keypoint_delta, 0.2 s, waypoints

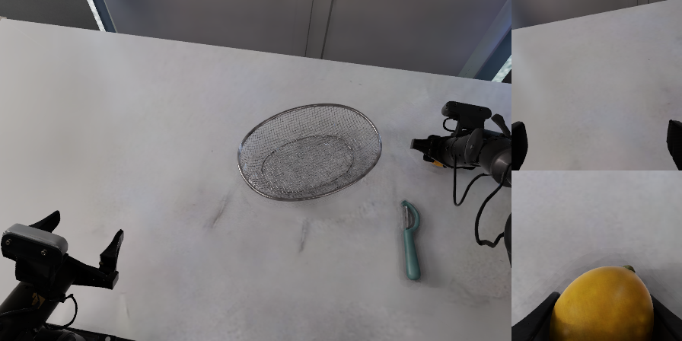R 407 708 456, 13 85 51, 97 0 -24, 54. L -269 577 227, 17 39 90, 95 16 -25, 100. Camera 732, 0 86 50, 100 0 0

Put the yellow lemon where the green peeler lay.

R500500500479500506521500495 L504486505500502496507518494
